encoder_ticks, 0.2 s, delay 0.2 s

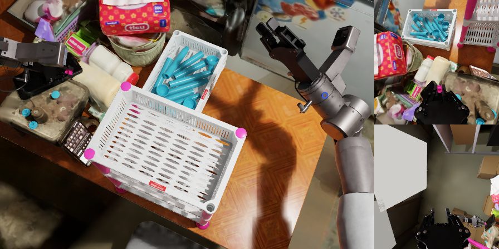R joints 64 13 -62 -38 130 49 46, 603 51 441, 19 85 49, 19 45 -87, 29. L joints 18 92 -9 -83 -30 -2 -63, 429 470 219, 37 -38 -85, -92 -30 -26, 12. Camera 172 17 1018, 30 14 -94, 43 -90 0
2779,2195,1347,1614,3525,2606,2570,29,2258,3093,1949,1103,1711,2023,1335,12

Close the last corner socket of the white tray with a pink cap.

2779,2195,1347,1614,3525,2606,2570,29,2783,3165,1521,1096,1427,1965,1563,0
